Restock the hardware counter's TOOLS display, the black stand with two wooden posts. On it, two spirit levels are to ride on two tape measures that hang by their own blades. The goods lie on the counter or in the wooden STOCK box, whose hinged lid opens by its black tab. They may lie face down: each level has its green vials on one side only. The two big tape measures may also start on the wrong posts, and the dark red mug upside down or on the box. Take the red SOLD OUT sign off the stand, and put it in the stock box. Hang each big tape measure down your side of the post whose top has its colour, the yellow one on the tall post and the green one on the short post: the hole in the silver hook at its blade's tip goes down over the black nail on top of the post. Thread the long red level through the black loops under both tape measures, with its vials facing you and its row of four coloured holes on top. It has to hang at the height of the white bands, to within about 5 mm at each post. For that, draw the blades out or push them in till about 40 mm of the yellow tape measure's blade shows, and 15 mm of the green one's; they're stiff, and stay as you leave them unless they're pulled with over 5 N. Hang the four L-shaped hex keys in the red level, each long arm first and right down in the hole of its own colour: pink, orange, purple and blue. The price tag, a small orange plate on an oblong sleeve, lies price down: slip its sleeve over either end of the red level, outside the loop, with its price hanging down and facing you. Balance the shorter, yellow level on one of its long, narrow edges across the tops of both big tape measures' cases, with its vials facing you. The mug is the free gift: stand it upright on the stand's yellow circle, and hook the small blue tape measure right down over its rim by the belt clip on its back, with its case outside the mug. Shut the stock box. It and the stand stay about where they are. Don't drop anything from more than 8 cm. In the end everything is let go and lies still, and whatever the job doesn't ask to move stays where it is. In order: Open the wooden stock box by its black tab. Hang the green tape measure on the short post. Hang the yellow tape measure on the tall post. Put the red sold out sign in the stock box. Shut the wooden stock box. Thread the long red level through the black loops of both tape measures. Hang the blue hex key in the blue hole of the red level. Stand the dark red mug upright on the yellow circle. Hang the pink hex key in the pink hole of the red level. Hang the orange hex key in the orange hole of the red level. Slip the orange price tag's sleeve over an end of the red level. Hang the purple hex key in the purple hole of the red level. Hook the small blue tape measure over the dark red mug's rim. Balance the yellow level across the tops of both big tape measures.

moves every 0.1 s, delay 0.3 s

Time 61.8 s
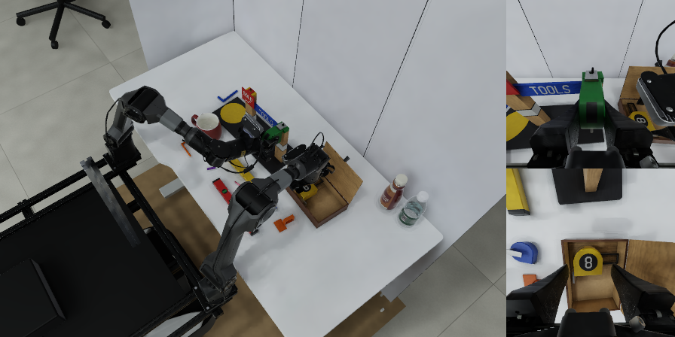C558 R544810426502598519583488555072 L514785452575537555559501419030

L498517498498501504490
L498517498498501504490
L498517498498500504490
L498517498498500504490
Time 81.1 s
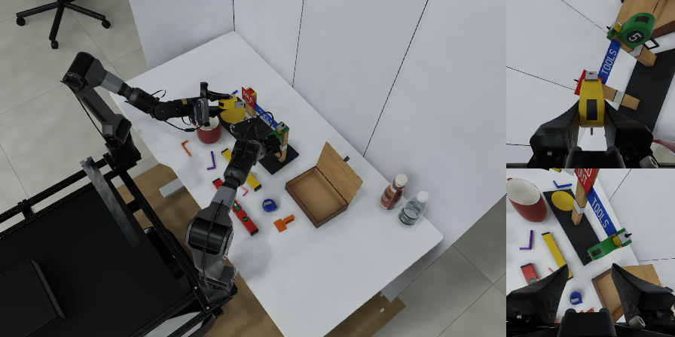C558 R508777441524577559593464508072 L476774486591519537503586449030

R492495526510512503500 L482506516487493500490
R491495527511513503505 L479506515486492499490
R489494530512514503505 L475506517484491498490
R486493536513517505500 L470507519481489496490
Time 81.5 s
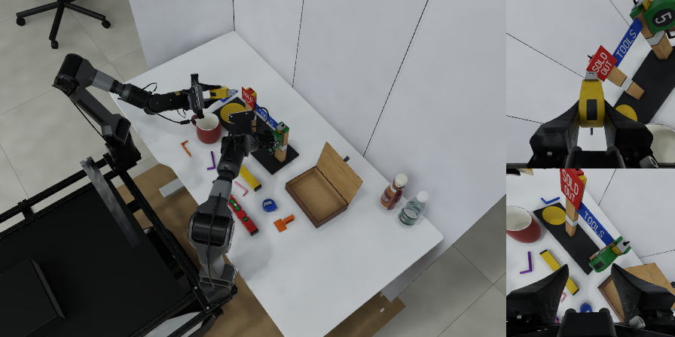C558 R505776448532572562594468489072 L469775495585524547512578438030

R485493537514518505500 L469507518480489495490
R486494535513519505500 L470508514480490493490
R487496533513520505500 L472507511480490492490
R487496533513520505500 L483506504486495495490
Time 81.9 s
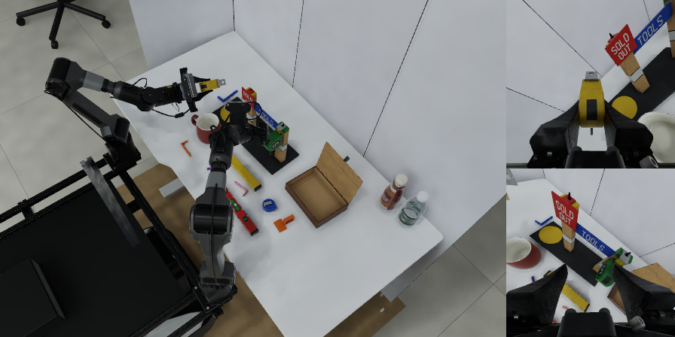C558 R503773458541565565591474468076 L459776502579528555526565428030

R487496532512520505500 L494504498491499497490
R491498521508513503500 L502503494496503499490
R492499519507512502500 L504502493498504500490
R492499519506512502500 L504502493499505500490
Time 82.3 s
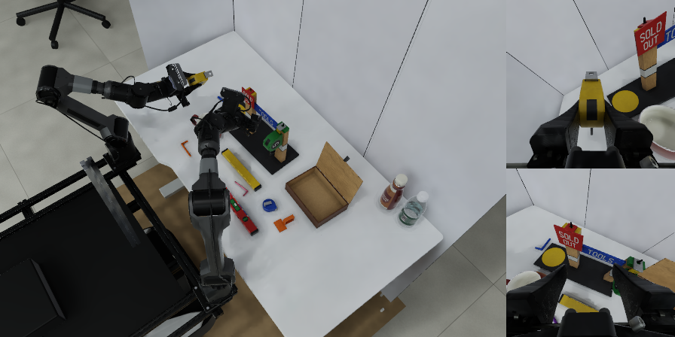C558 R499770468552557563582486445076 L450777507573532560540551424030

R492499519507512502500 L504501493499504500490
R493502513504508501500 L504501494499504500490
R494502511503506501500 L503500497
R494501510503506500500 L502500498
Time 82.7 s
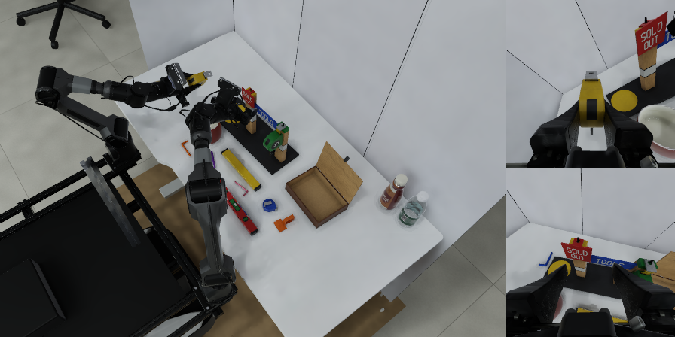C558 R496769474560553560573495432076 L451778506575533558538550422030

R494501510503506500500
R495502510503505500500
R494502510502505500500
R494502509502505500500
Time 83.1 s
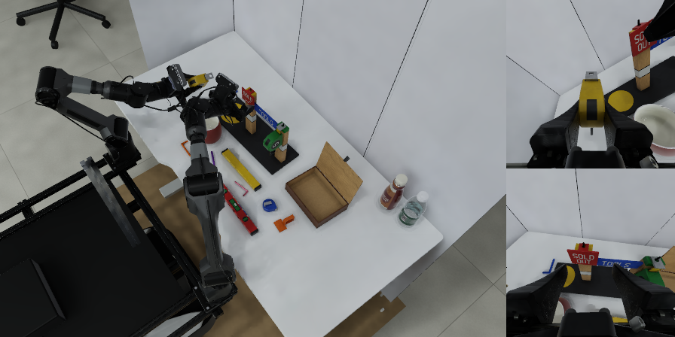C558 R495769477563552558569498427076 L452778505576533556536549421030

R494502509502505500500
R495502506501503500500
R497503504
R497503502
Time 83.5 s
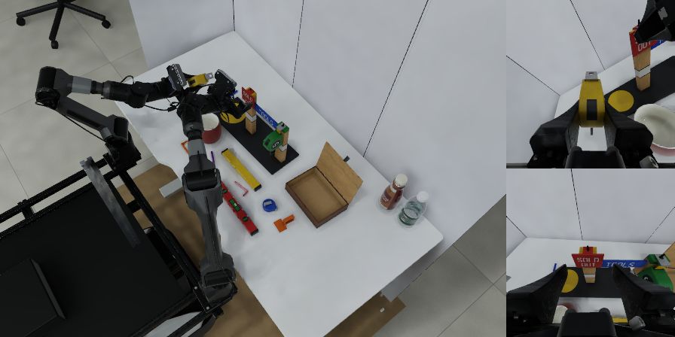C558 R494768480566551556564502423076 L451778505576533556537549421030

R497504502
R497505501
R497505502
R498504501
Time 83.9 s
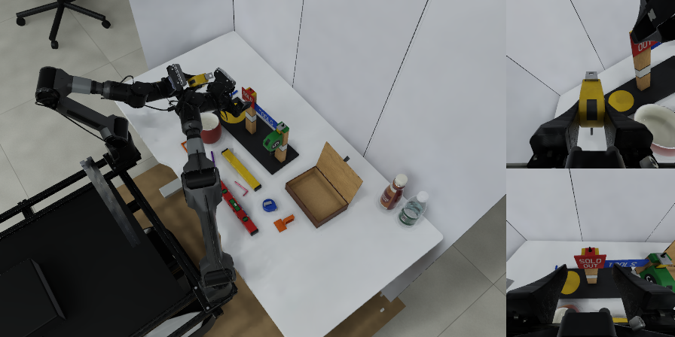C558 R494768480566550555563503422076 L451778505576533556537549421030

R499502501
hold
hold
hold
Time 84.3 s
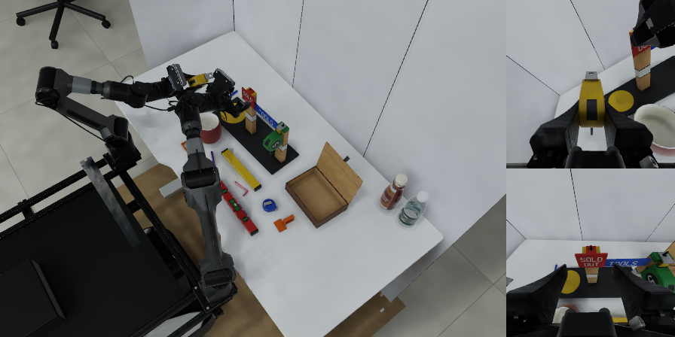C558 R493769480566551555563502423076 L451778505576533556537549421030

hold
R505504503
R510508506499501499500
R510509507
R513508507
R512505507
R511503508
R507501507
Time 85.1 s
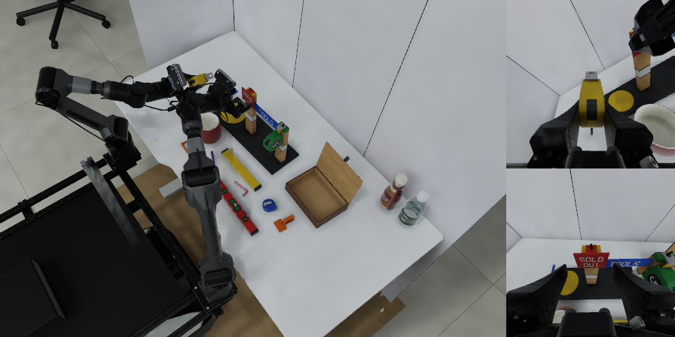C558 R495772482568551553562499422076 L451778505576533556537549421030

R506502507
R507502507
R508503507
R508503507
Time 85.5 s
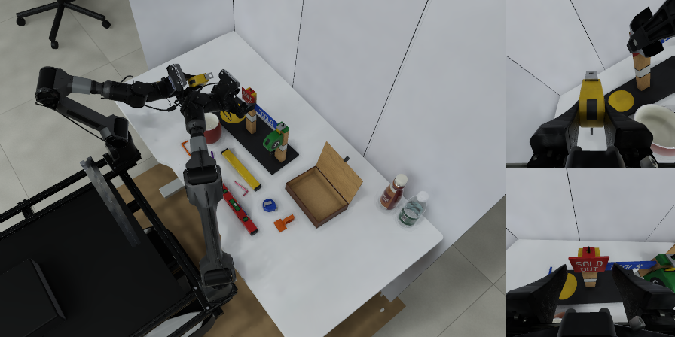C558 R498773483568551553561500421076 L451778505576533556537549421030

R505501506
R503500504
R502499503
R502499503
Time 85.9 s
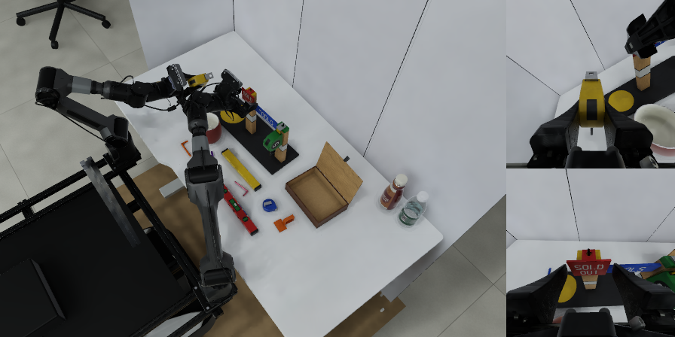C558 R499775484568551553561500421076 L451778505576533556537549421030

R502499503501499499460
R502499502501499499460
R502499502500499500460
R502500502500499500460
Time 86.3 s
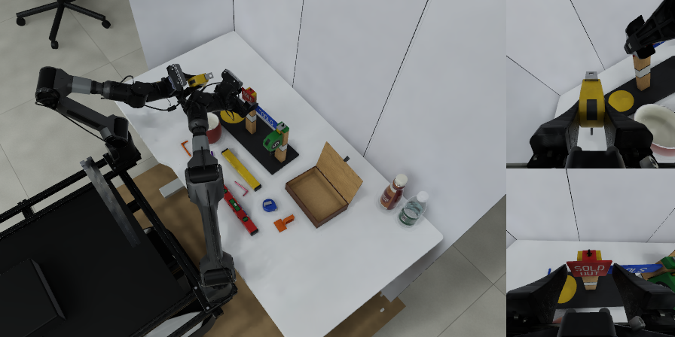C558 R499774485568550553562500421062 L451778505576533556537549421030

R502499502500499499460
R502499501501500500460
hold
R501499501
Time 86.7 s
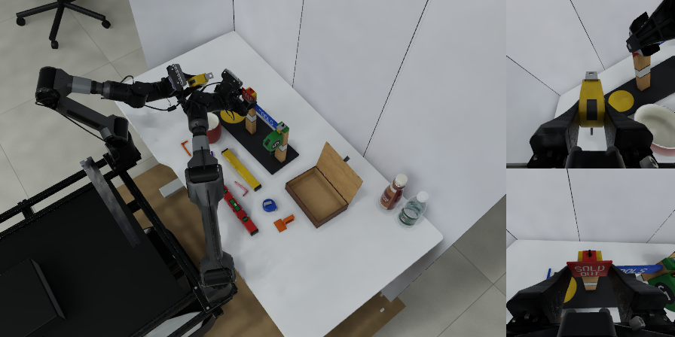C558 R499774485568550553562499422061 L451778505576533556537549421030

R501500501
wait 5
R500497500
R500494499500500500490
R500489499
R500485498
R500481498
R500478497
R500482497
R501487497
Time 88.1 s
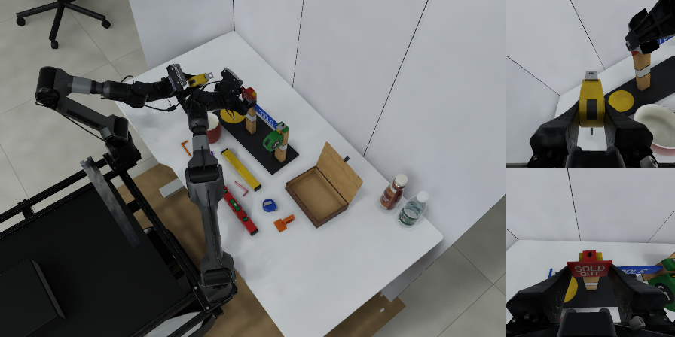C558 R499773485567551553562500422061 L451778505576533556537549421030

R492491489
R483491481
R491491469498501500490
R500492460496501502490
